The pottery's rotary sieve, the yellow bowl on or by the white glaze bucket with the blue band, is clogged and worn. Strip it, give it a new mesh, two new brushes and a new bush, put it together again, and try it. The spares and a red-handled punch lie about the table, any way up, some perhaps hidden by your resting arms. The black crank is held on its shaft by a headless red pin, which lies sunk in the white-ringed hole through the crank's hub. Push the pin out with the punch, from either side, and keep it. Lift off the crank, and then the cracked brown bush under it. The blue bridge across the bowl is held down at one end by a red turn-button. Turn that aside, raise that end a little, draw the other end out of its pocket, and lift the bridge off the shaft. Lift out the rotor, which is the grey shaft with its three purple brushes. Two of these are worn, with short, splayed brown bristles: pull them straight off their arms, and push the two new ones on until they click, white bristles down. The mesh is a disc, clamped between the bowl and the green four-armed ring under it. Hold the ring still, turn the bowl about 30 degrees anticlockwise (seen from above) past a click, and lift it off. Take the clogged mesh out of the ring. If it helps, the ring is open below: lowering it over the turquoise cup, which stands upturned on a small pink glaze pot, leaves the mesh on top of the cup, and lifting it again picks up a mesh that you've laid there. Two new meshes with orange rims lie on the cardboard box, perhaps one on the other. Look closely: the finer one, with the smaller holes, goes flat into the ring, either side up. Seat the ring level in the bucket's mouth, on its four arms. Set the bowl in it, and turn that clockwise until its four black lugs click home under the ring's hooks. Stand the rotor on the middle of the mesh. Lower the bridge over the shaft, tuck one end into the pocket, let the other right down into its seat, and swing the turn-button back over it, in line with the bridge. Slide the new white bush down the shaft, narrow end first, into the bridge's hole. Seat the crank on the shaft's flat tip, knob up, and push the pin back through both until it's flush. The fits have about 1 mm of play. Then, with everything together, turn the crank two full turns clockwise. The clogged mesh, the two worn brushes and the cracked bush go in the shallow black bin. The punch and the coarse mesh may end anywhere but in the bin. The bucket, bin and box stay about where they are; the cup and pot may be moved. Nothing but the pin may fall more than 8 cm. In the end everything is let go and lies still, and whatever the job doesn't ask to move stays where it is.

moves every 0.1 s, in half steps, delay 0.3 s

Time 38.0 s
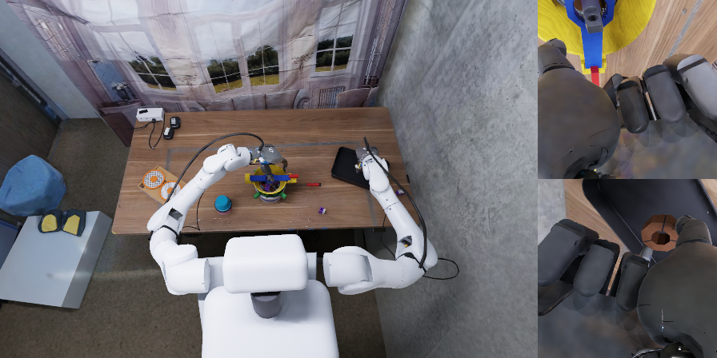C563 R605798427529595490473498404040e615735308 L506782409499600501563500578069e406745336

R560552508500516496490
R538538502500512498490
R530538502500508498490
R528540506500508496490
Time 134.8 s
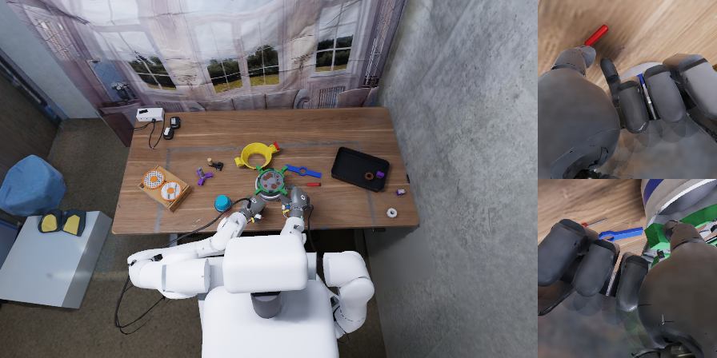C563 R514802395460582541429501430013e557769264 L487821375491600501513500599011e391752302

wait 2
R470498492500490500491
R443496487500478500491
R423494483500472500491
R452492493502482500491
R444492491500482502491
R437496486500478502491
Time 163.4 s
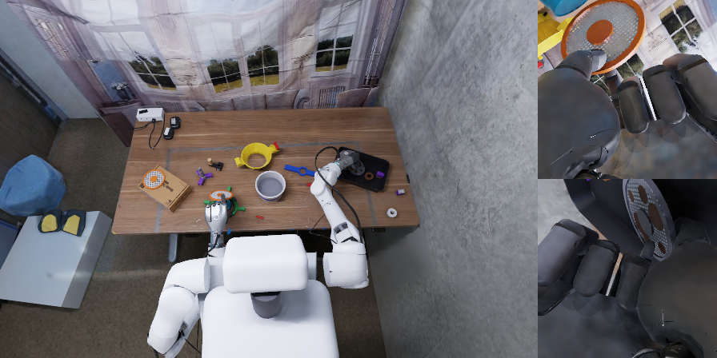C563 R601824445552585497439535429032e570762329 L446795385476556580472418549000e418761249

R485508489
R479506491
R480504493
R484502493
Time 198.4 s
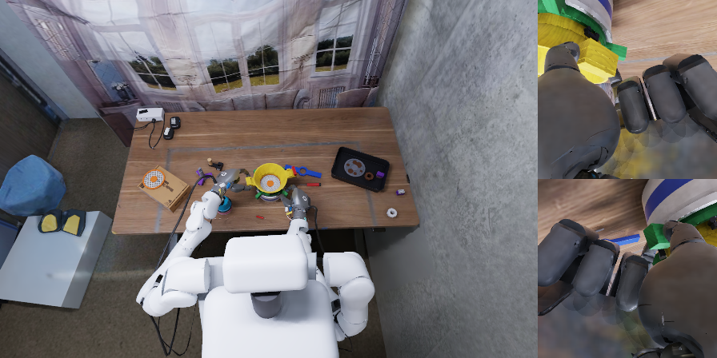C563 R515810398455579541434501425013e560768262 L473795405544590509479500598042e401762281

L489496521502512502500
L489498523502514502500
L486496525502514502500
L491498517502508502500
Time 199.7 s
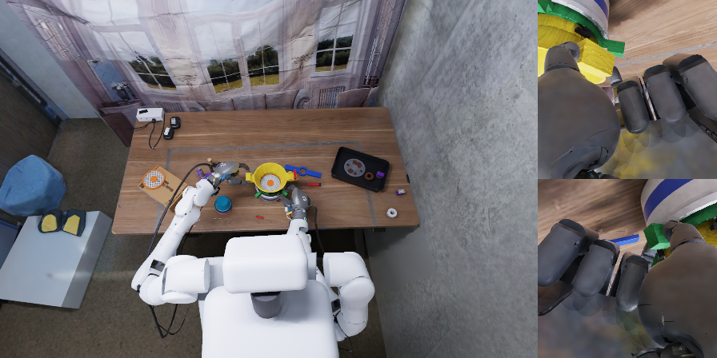C563 R515810397454579541434501425013e560768262 L471795411543590502496499600046e396759292

R496498502 L461460508502504508500
L437482516503508520500
L441494519503506518500
R500486498 L443502521503508518494
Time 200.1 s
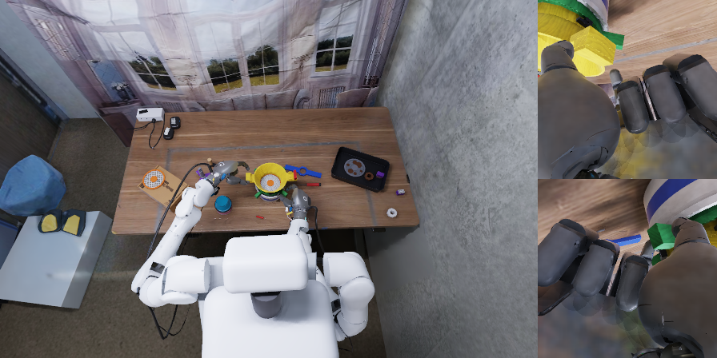C563 R515810397455579541434501425030e560768262 L470790410543590504493499600055e396758291

R504474494 L437514518501510520494
R506470494 L431516522501508522500
R506472492 L431516522501508522495
R506470492 L431516522501510524495
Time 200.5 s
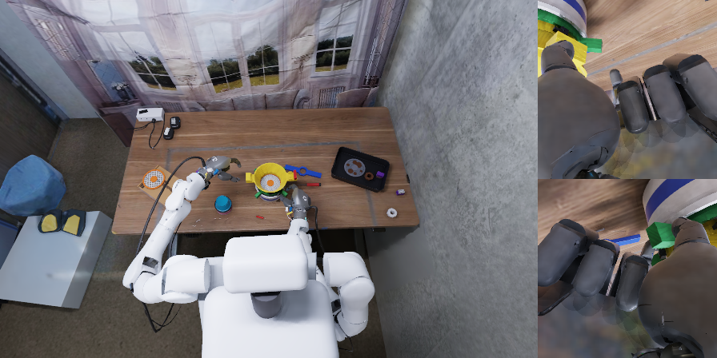C563 R516809397455579541434501425030e560768261 L459789413531595503499497600053e390753294

R506470492 L433518520501508522500
R502482494 L435516522503508522495
R500494496 L433518520501510522495
L437516520501510520500
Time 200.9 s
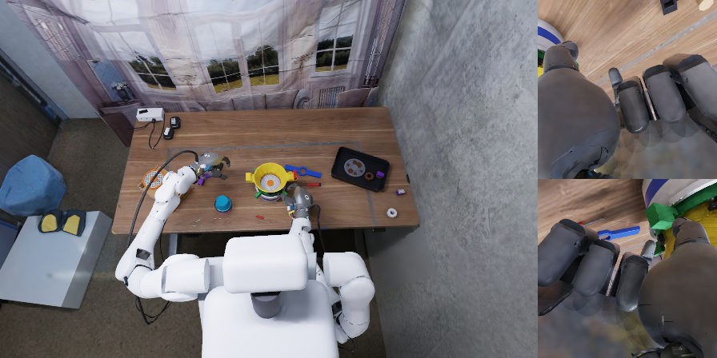C563 R517803396455579541434501425030e561767260 L445793418516599502506497600046e386747299

L433516522501508522500
L435518520501508522500
L441516519501508520500
L463510512501506512500
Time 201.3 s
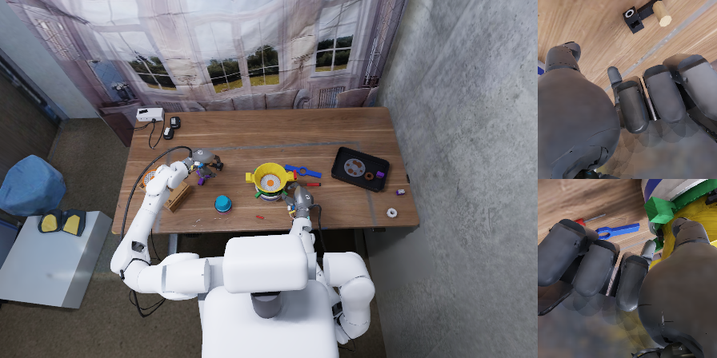C563 R517802396455579541434501425030e562767260 L432796422502600503513497599041e384742304

L471506508501504510500
L471508508499504510500
L471510508499504510500
L476508507500504508500
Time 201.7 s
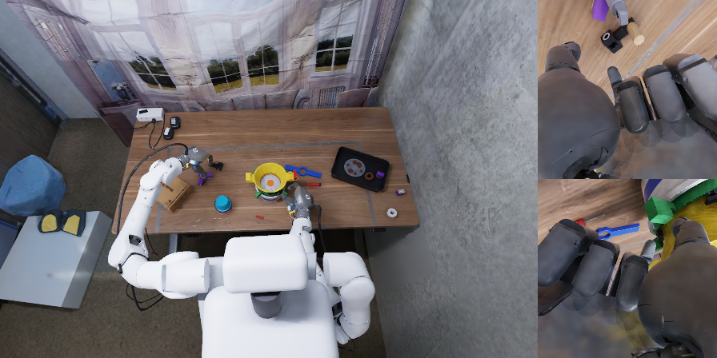C563 R517801396455579541434501425030e562767260 L422799425490599505517497598041e382739309

L482506503500504506500
L484504503500504506500
L486504503
L488506503500502504500
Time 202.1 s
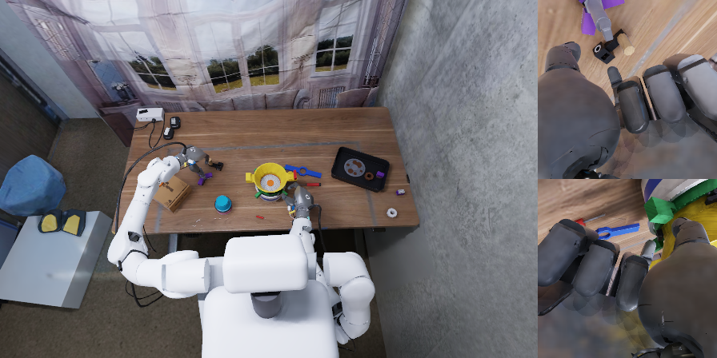C563 R517801396455579541434501425030e562767260 L417800427484599505520498598041e382738311

L486506503500502506500
L490504501
L496502500
L498504498
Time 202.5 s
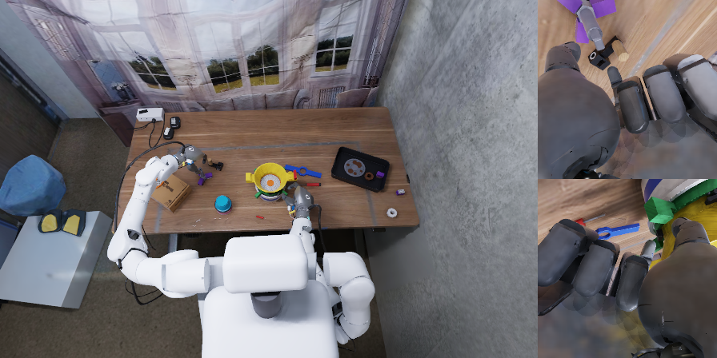C563 R517801396455579541434501425030e562767260 L414801428481598506522499598041e382737312

L500504496
L502502496
L502502496
L502502496
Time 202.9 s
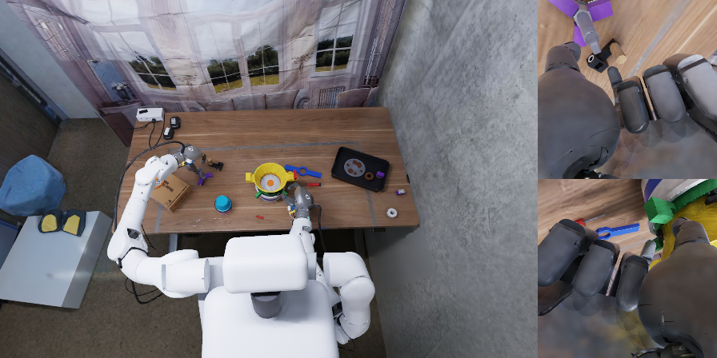C563 R517801396455579541434501425030e562767260 L413801428480598506522499598041e382737313

L500502496
L502502496
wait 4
L496522504500502500500
L492542506500504500500
L492552506498504500500
L496546506498504498500
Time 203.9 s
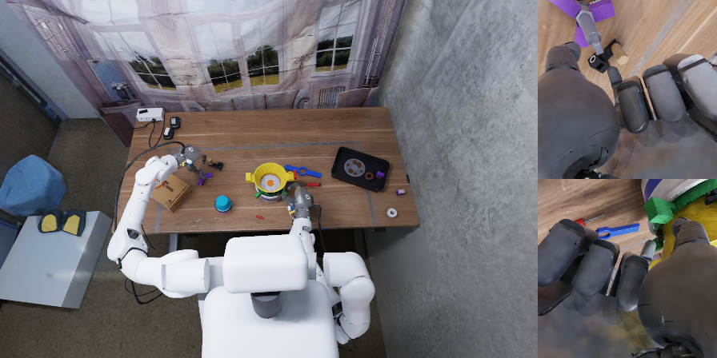C563 R517801396455579541434501425030e562767260 L413802428479598506523499597041e382737313

L498538506
L496534504
L500520502500500500460
L502506500500500500460
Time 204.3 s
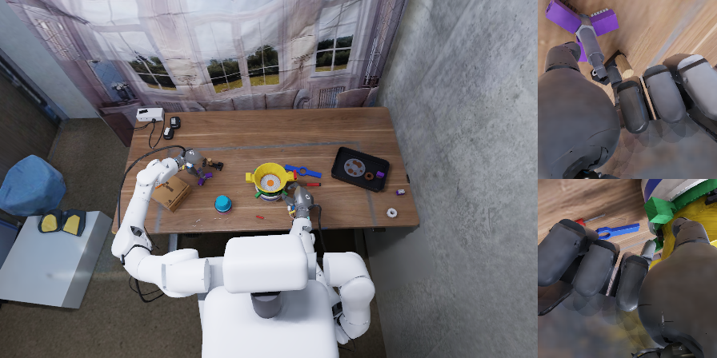C563 R517801396455579541434501425030e562767260 L411811429480598506525499597041e384738316

L502500502500500500488
L500500502500500500488
L500500502500500500488
L500490502
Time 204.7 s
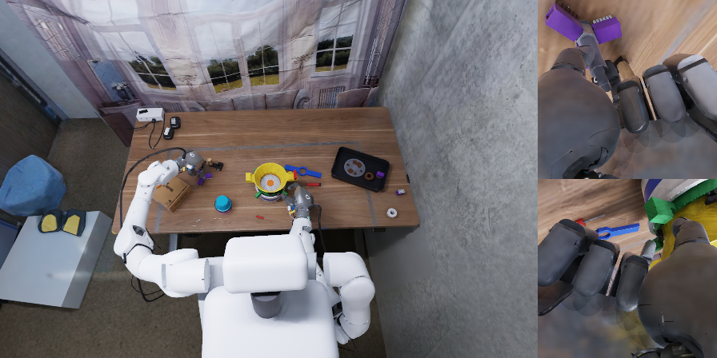C563 R517801396455579541434501425030e562767260 L411814429480598506525499597014e385739317

L502480502
L500460502
L498446504
L496462506
L496484506
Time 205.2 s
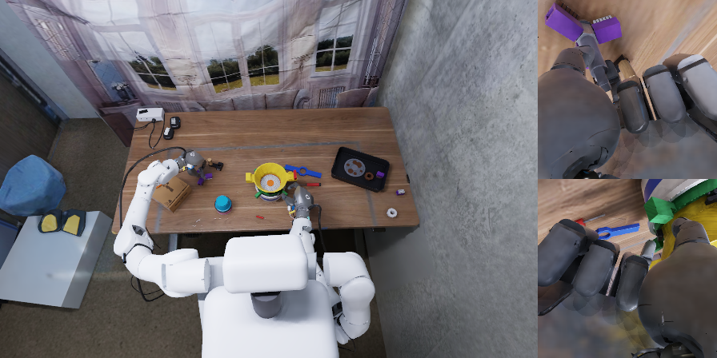C563 R517801396455579541434501425030e562767260 L412812428480598505526500597014e385738317

L498496502
L498496502
L498496502
L498496502
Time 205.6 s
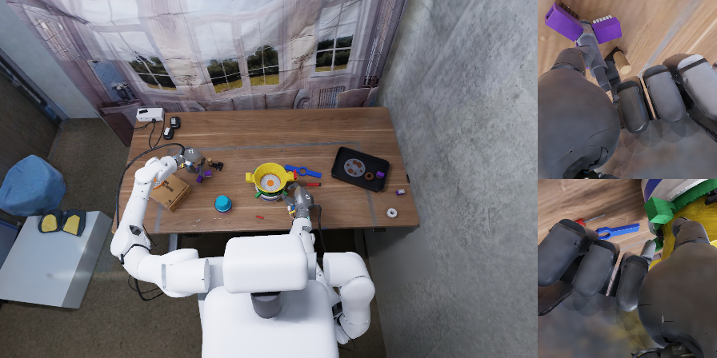C563 R517801396455579541434501425030e562767260 L411807429480598506526500597014e384737316

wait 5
L500512500502500498490
L498522500
L496528494500500498490
L500526492
L502524494500500498490
L502522496
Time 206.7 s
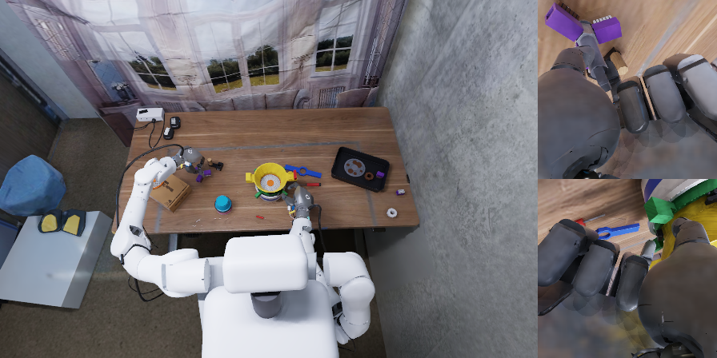C563 R517801396455579541434501425030e562767260 L410808430481598507525498597014e384737316

L502520494
L502520496
L502520496
L502516496500500498517
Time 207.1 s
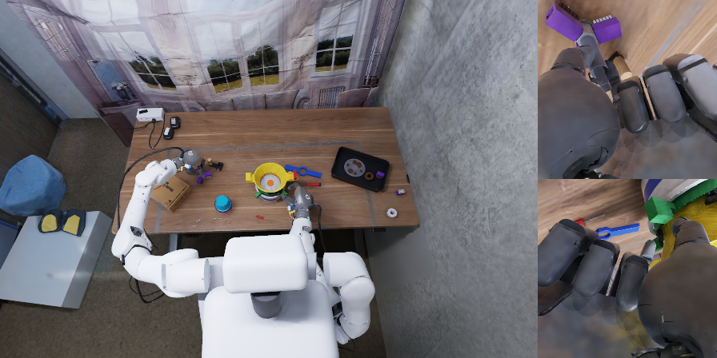C563 R517801396455579541434501425030e562767260 L410811429482598508525497597014e384738315

L502508498500500498517
L502508498500500500512
L502506496
L502506496
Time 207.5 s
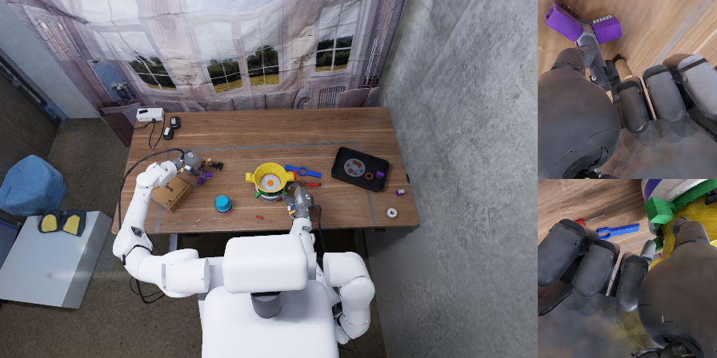C563 R517801396455579541434501425030e562767260 L410813429482598508525496597019e385739315

L502504496
L500504498
hold
hold
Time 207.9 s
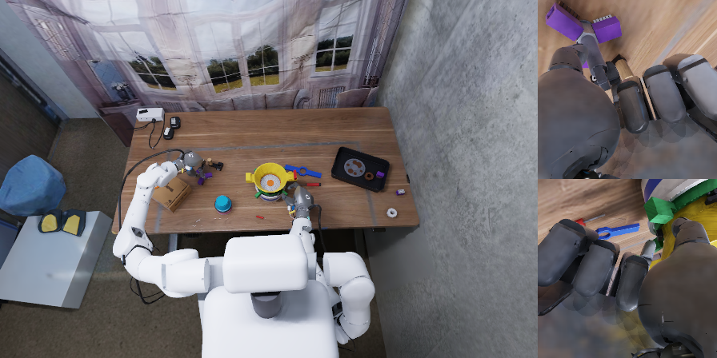C563 R517801396455579541434501425030e562767260 L411814429482598509525496597025e385739316

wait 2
L504502500496506502500
L508502500494510502500
L506496506496506502473
L500494508500500500473
L498496504500500500486
L498496504500500500486
L500496504500500500486
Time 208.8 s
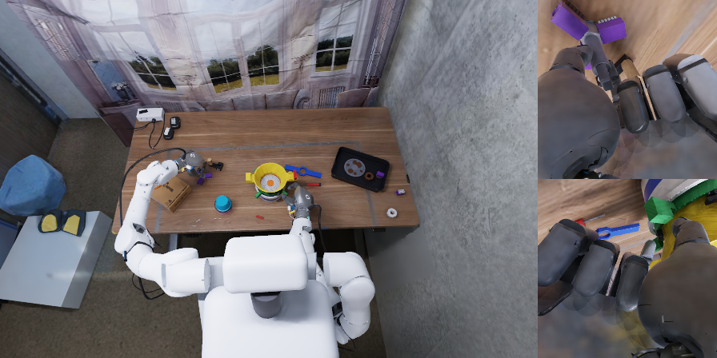C563 R517801396455579541434501425030e562767260 L412815428482598506529500596017e386738318

L500486504
L500476502
L498458504
L496448504
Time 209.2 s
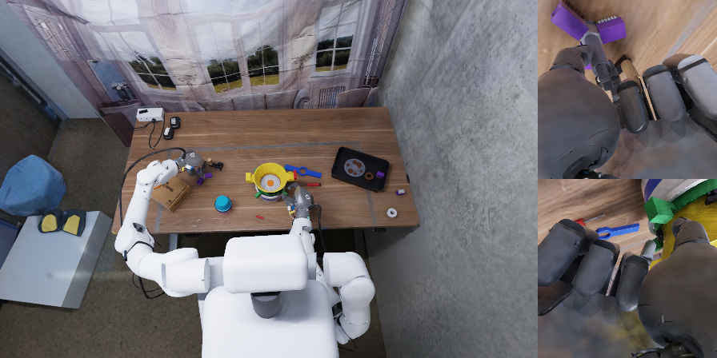C563 R517801396455579541434501425030e562767260 L412815428482598506529500596017e386738319

L496464504
L496484504
hold
hold
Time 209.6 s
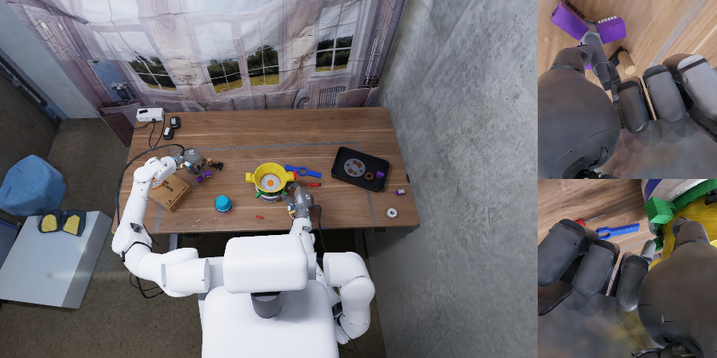C563 R517801396455579541434501425030e562767260 L412808429482598506529500596017e384737318

R499486490507488488500 L508488496497494486490
R495474480511478479500 L520478493494488470490
R492466471512474475500 L521476491494486466490
R490466469512474475500 L521480489494486466490
R490466471511474477506 L523480489492486463490
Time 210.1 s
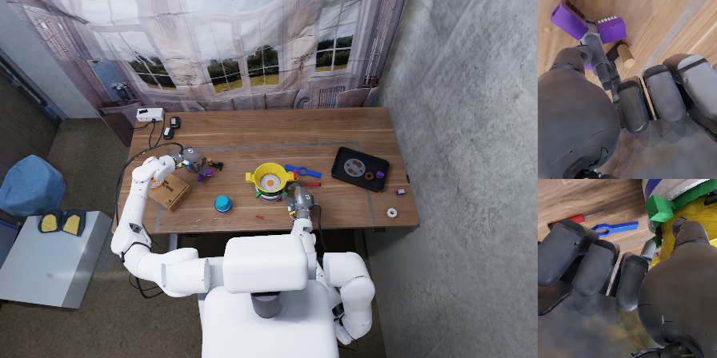C563 R517800395457580541438507422030e566766259 L414805428489599504527499596017e384737317

R490468471511474477506 L523480489492486463490
R492466473512474475505 L523480489492486463490
R494466474512474475500 L523480489492486463490
R494464474512474475500 L521482489492486465490
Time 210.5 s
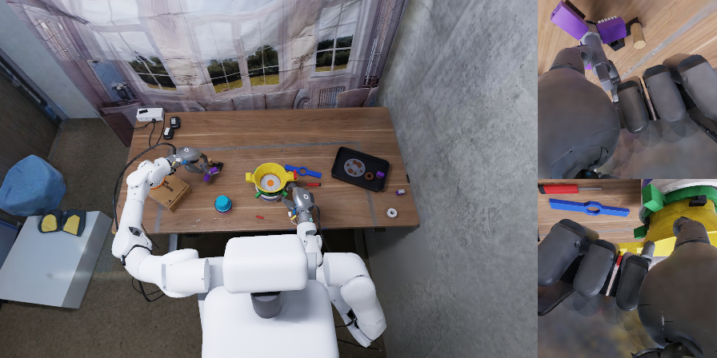C563 R516793389464584541456523413033e579762259 L419800427515599500517498599017e384739315

R494464472512474475500 L523482487492486465490
R494464474514474475500 L525482487492486463490
R494466474514474475500 L529480488492488463490
R494466474512474473500 L527480488492488463490
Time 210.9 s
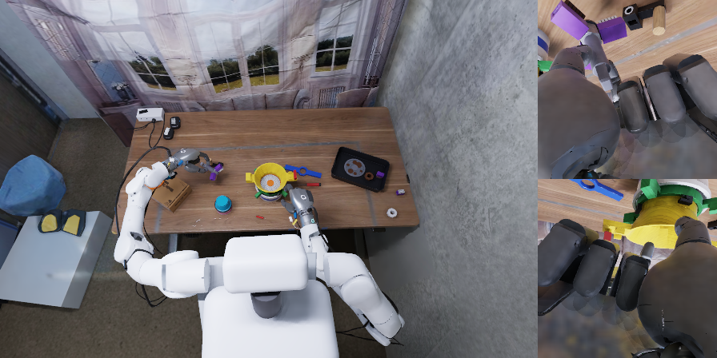C563 R514787384473587542478537410036e591756260 L424795425540591497507500600017e386742312

R494466474512474473500 L529480488492488463490
R493464476512474475500 L529480486492486463490
R493464476512474475500 L529480486492486463490
R491462481514474475500 L529480486494488464490
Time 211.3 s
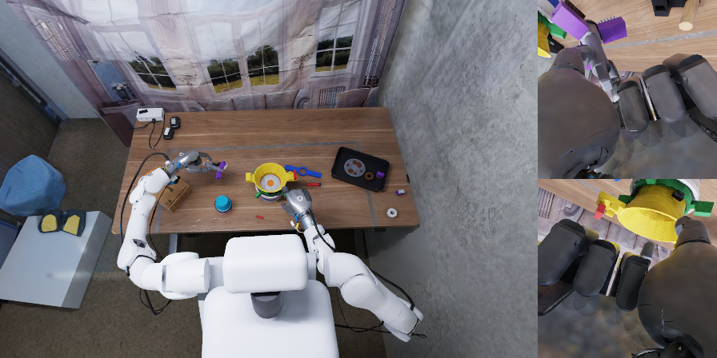C563 R513780378481587545502546411036e603747264 L430790423563578498498505600017e387746307

R489462483514474475500 L529480486494488464490
R487462489514474475500 L531478488492486461490
R482460493514472475500 L531478488492486461490
R478458503514472475500 L531478486492488463490
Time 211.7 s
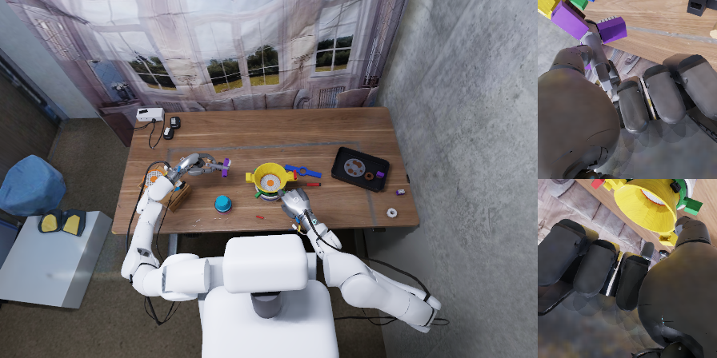C563 R511773373488586549527551418036e613737271 L435785421581559501491511599017e390751300

R475456511515472477500e513484545 L531476486492488463490
R466452528517472477500e501506554 L531474486494488464490
R464450540517472477500 L531476486494486462490
R457446554517474481500 L529480488492488463490
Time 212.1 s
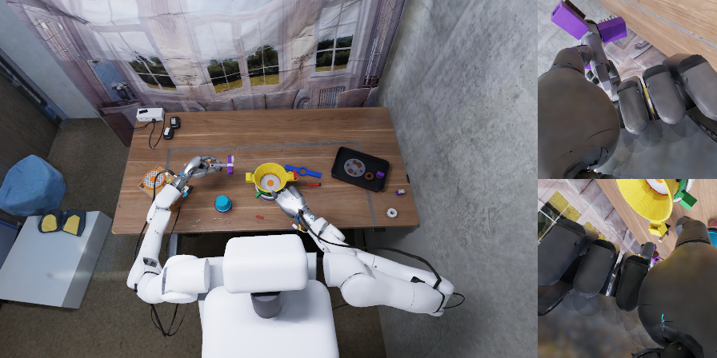C563 R507767372493584554551550429036e619729282 L441780419593535507485520597017e394756293

R454450559517476483500e478538599 L529480488494490468490
R465460552513480487500e474544575 L521482489495492478490
R463458552513480489500 L521482489495490476490
R459458556513478485500 L523480489494490472490
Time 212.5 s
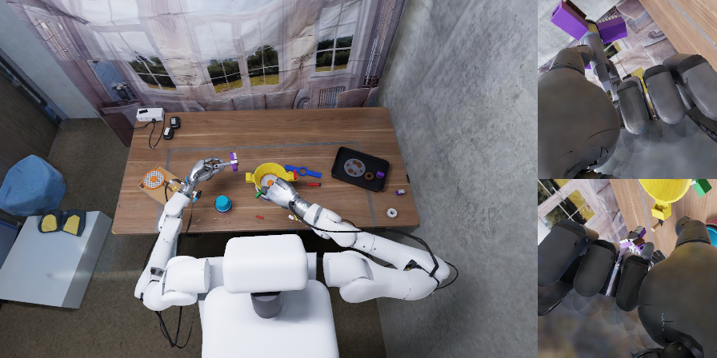C563 R499760377494581559570546445036e618730296 L446776417598512514483529594017e400761286

R463462550511482489500 L523486489495492476490
R461458550513482489500 L525486487495492478490
R457462552511478485500 L527484488494490474490
R463464548511482487500 L529486486493492476490
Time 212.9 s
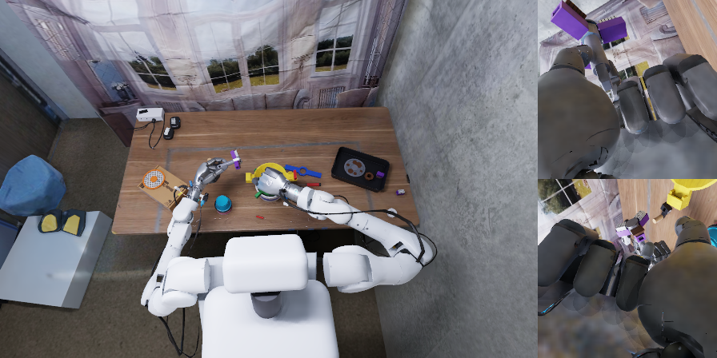C563 R492754386493577563581541459036e613737313 L450772416598495521482535592017e405764280

R482474531508492494500 L533486482492492471490
R493490510 L535484480490488467490
L546484475488488463490
L548486471486488463490
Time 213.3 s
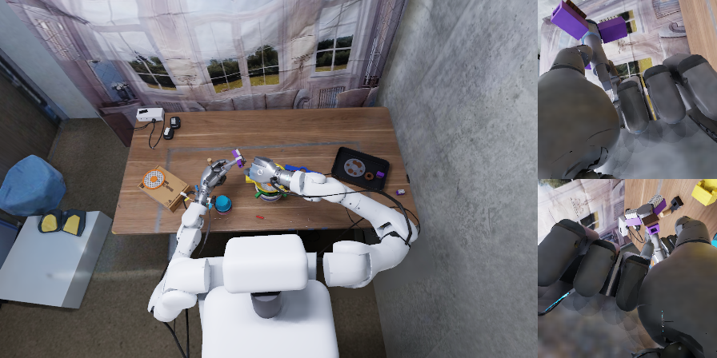C563 R485749394491574567589536471036e606737328 L454770414594480528482543589017e411767275

L552490467484488465490
L552492465482488465490
L552494463482490467490
L546496467484492473490
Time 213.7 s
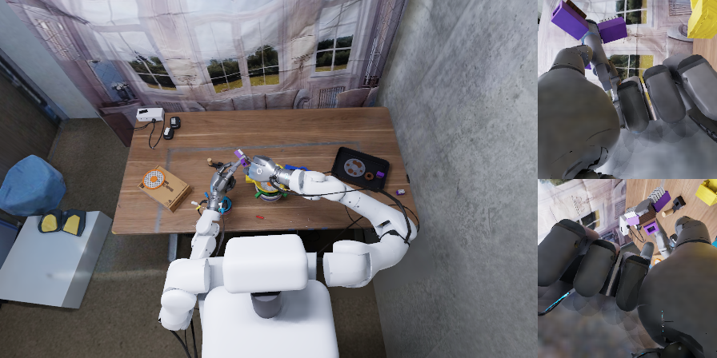C563 R485748394491574567589536472036e605737329 L461767410584462539485554583017e421769267

L538496472487494477490
L523496483493498486490
L519496487495498490490
L517498487493496490490
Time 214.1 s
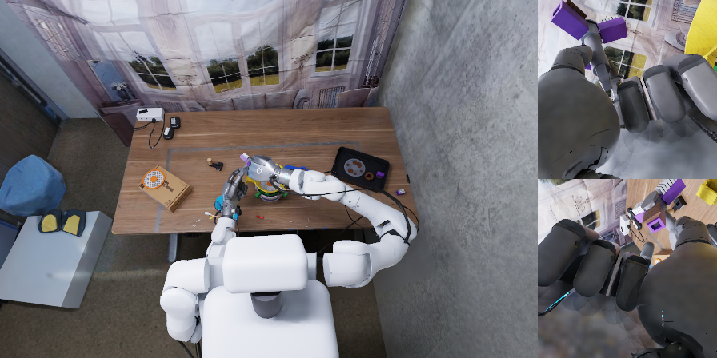C563 R485748395491573567589536472036e605737329 L470767404572452550492566575017e431768258

L521496487493498490490
L519496487495498490490e511496489
L515496489496498492490
L517496489496498492490
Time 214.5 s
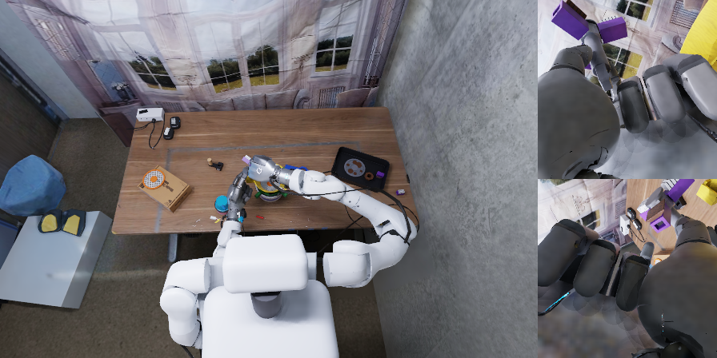C563 R485748395491573567589536472036e605737329 L473767401567450555495571571017e435767254

L515496491494498492490
L510494493496498494490
L506494496
L504496498
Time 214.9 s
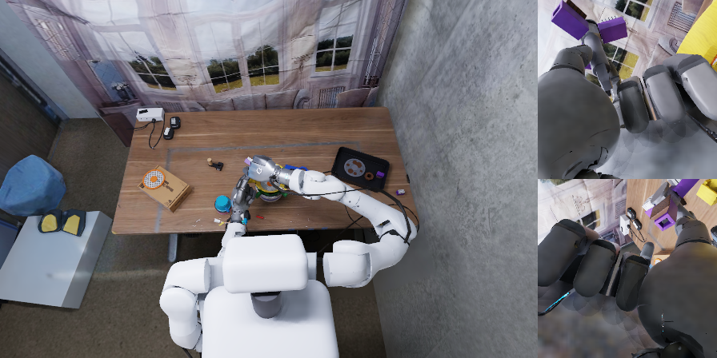C563 R485748395491573567589536472036e605737329 L476767399563449558498573568017e437767252

L502496500
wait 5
R497512510
R493524518498502502500
R493530520
R495528516
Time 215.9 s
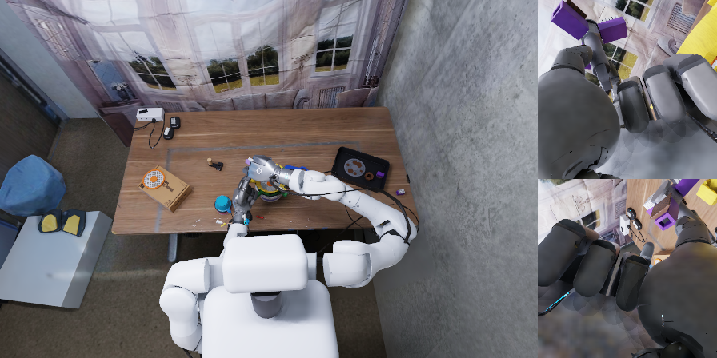C563 R485748395491573568589536472036e605737329 L477767399562448559499574567017e439766251

R497526514
R499524514
R500516506498502502462
R500508500498502502462
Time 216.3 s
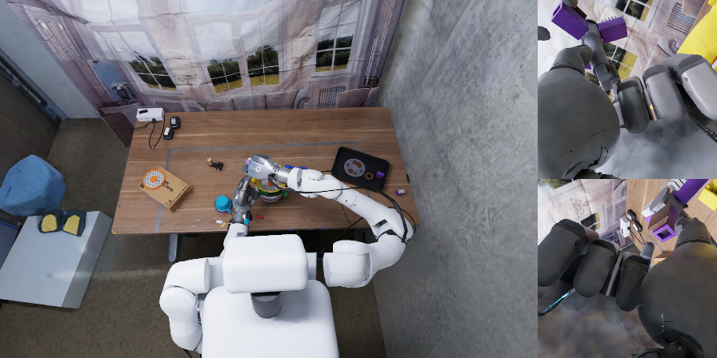C563 R483752399491573567588537471036e603739330 L477767399562448559499574567017e439766251

R498502498498500500485
R500502498500500500485
R500502498500500500485
R500496492
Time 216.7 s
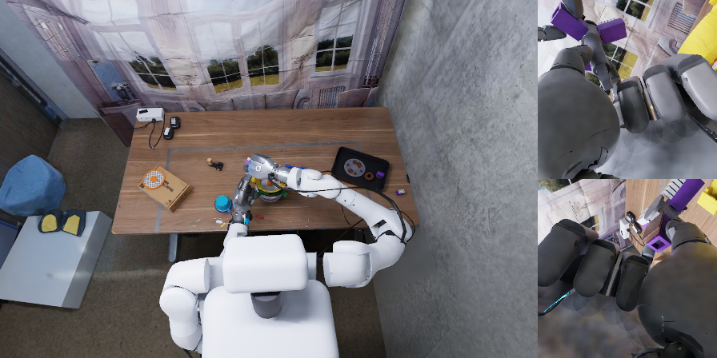C563 R483755400491574567588537471018e603740329 L477767399562448559499574567017e439766251

R501490486
R501478476
R500470468 L498504500
R498464462 L496506500
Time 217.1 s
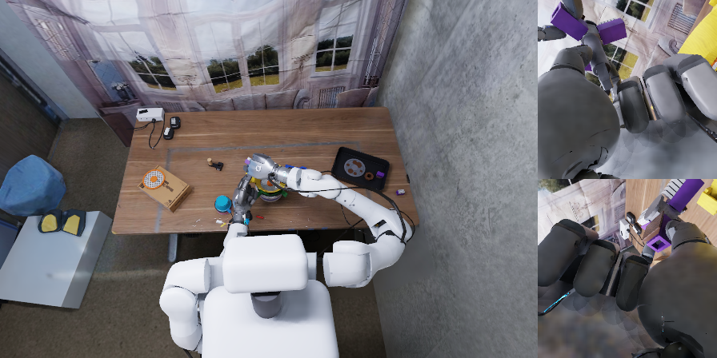C563 R484754400492574567588537470018e603740329 L477766399562448558499574567017e439766251

R500464464 L498504500
R499476476
R502488496
R504496502
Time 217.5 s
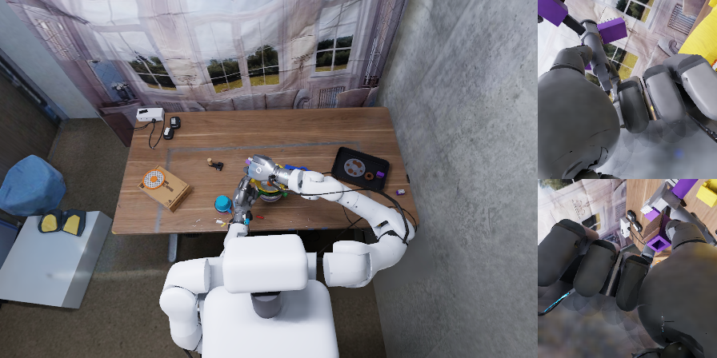C563 R484749395491574566588537470018e604739329 L477766399562448558499574567017e439766251

hold
hold
hold
hold
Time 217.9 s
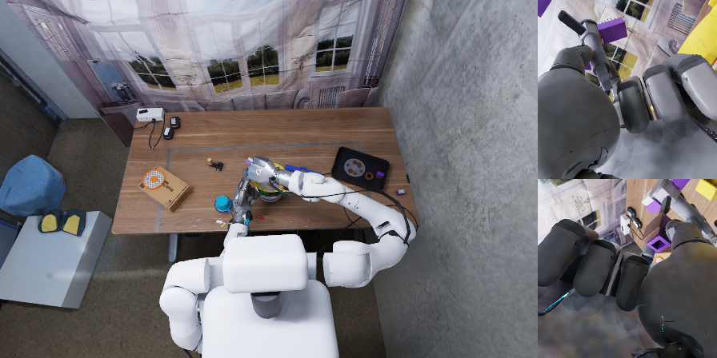C563 R484747393491574567588537471018e605738328 L477767399562448558499574567017e439766251

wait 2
R525512510500510504490
R551524517500518508490
R567536518498524508490
R544528509498516504490
R542528508498514504490
R551528515498518508490
